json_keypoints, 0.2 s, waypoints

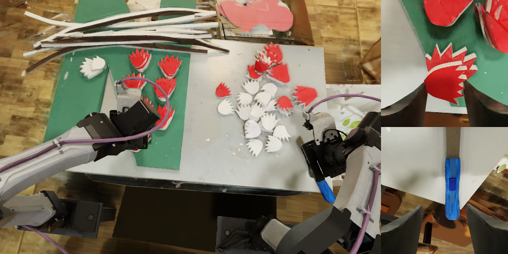R 196 -426 73, 15 7 -99, 48 -88 1, 56. L 230 99 62, 43 7 -90, 9 -100 -3, 46. Camera 51 -84 840, 28 3 -96, 11 -99 0
{"right": {"points": [178.2, -434.2, 191.4, 177.7, -391.9, 72.8, 214.1, -459.2, 73.3]}, "left": {"points": [178.3, 90.3, 169.8, 233.1, 65.8, 60.8, 227.1, 131.5, 63.0]}}

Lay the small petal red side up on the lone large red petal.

{"right": {"points": [177.3, -433.8, 188.2, 175.6, -389.9, 70.1, 212.4, -457.1, 69.5]}, "left": {"points": [178.9, 90.2, 167.5, 234.0, 70.5, 58.5, 228.3, 129.7, 61.2]}}
